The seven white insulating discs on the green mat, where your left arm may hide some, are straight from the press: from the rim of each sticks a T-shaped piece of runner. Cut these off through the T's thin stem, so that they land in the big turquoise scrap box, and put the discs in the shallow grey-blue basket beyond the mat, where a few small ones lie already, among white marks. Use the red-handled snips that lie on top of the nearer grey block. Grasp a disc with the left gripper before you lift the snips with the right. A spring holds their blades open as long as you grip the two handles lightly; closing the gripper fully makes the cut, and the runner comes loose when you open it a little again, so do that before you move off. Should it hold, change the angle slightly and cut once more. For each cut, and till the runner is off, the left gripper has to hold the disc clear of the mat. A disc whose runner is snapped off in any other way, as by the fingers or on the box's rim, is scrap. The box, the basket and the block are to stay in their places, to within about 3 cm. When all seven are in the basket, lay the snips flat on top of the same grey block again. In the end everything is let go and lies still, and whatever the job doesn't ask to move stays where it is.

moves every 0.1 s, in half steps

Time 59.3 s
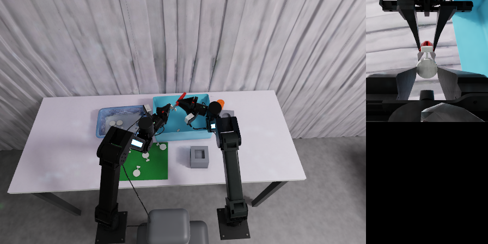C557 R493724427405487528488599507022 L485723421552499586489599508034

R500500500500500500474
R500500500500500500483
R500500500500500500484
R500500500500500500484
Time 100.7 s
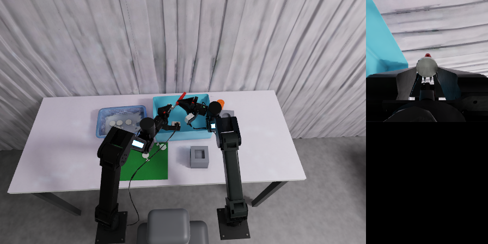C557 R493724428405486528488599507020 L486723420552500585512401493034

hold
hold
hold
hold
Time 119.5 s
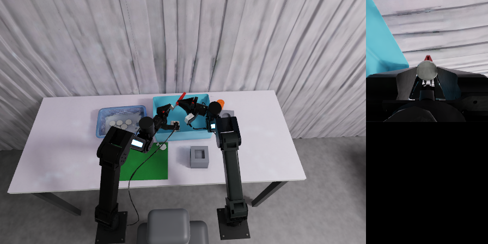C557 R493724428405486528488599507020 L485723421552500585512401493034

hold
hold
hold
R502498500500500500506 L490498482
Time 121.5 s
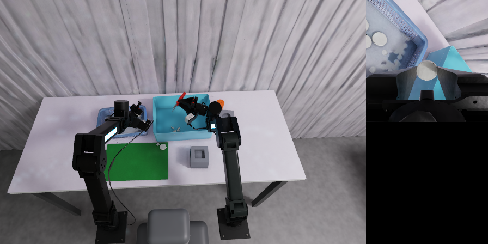C557 R493724428405486528488599507026 L440738420518570569561437548034

L448558496456500524490
L452560495454502522490
L459566492453502517490
L463570489453502515490
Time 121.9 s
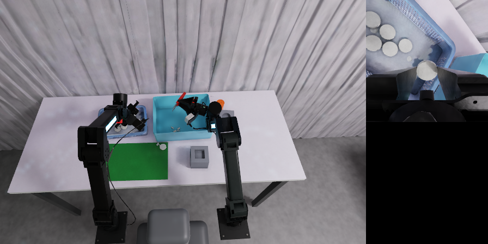C557 R493724428405486528488599507026 L431749422507587549567459562034

L474574486454502513490
L480568485458504510490
L488554482467504507490
L494544483473502504490
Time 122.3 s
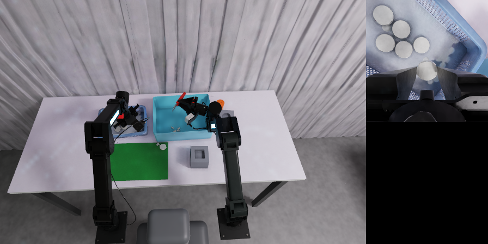C557 R493724428405486528488599507026 L428760422502596529570477568034

L498536486477502503490
L500532486480502501490
L500528486482502501490
L500524486484502502490
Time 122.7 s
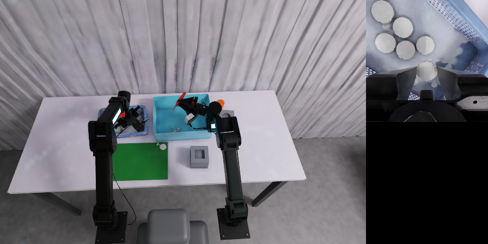C557 R493724428405486528488599507026 L427765422501598521570484569034

L500522486486502502490
L502520486486502500490
L502520486486502500490
L502518486488502500490
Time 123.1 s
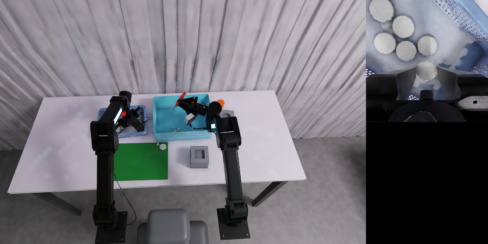C557 R493724428405486528488599507026 L427768422500599516570488570034

L502514486490502501518
L502508488492502501518
L504504488494502499515
L504506486494502499500
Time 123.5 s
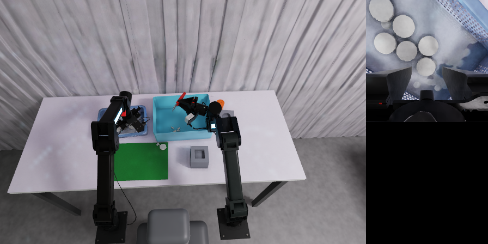C557 R493724428405486528488599507026 L427769422500599515570490570051

L504506486494502499500
L503502490
L503502492
L503502494
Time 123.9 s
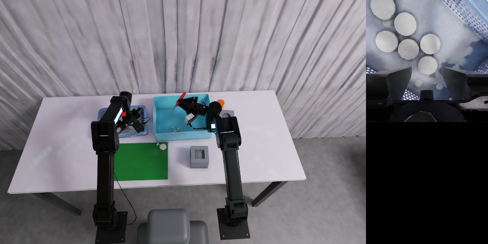C557 R493724428405486528488599507026 L427769421500599513571491570051

L503502496
L503502496
hold
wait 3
L500468500500502500500
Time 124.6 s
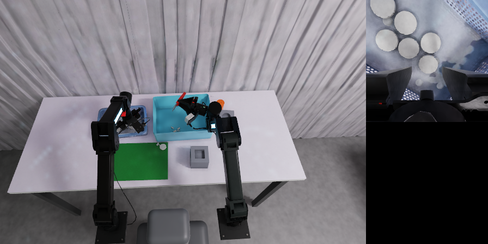C557 R493724428405486528488599507026 L427769420500599512571491570051

L500434500
L509400493502508498500
L520382487504510499500
L539414469504512499500
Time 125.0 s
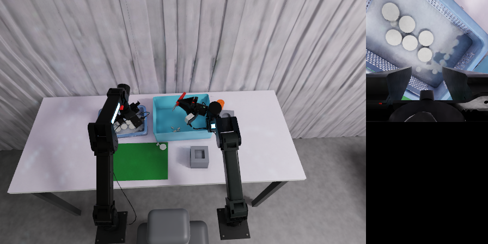C557 R493724428405486528488599507026 L429752419501599514574490567051

L553454455504512499500
L559476454504512499500
L537482479506508499500
L537486481508506497500
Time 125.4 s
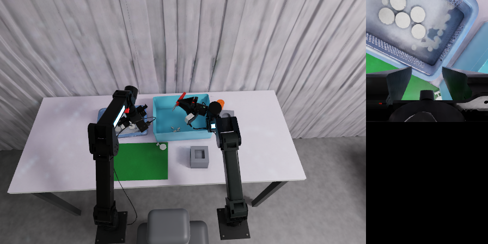C557 R493724428405486528488599507026 L439747410503599514579489560051

L543494470508506497500
L556492460507510497500
L546488478508508497500
L542490478508506497500
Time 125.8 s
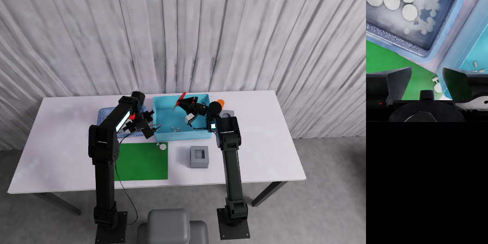C557 R493724428405486528488599507026 L448747403506599516583486554051

L543492470508506497500
L556492460507508497500
L544490476507506497500
L542490476507504497500
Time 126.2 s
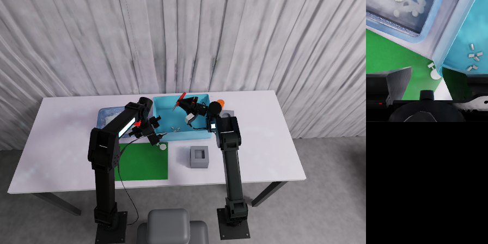C557 R493724428405486528488599507026 L457747395508598517586484549051

L545492468507506497500
L558492460507508497500
L542492476507506497500
L539502479510504499500
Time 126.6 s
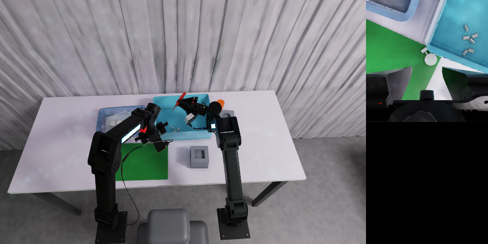C557 R493724428405486528488599507026 L466747388510598518588483544051

L544512476514504504500
L552514473513506506500
L537530493520500515500
L518550513525494522500
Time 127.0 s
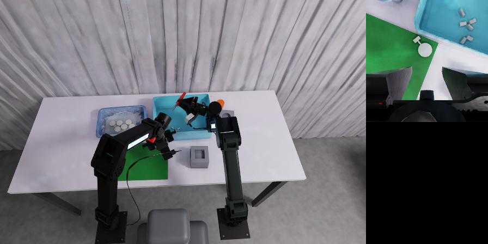C557 R493724428405486528488599507026 L474754382504597525591486539051

L506538517522494517500
L501532522520494515500
L498530528522492517500
L497538524519492519500
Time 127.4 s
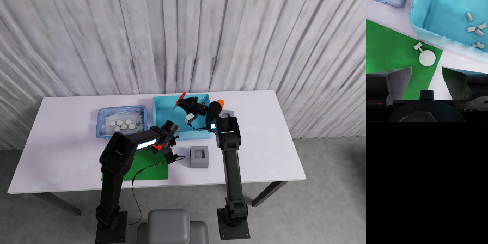C557 R493724428405486528488599507026 L474763384492594534591493540051

L498518516513494510500
L500510516513496506500
L497512518513494508500
L498516516511496510500
